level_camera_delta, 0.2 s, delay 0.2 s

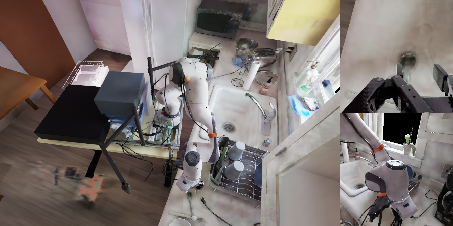R 122 1042 239, 6 98 -16, 100 -5 5, 49. Camera 1097, 0 79 62, 100 0 0

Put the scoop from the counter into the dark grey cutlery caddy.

R494536488499504505499
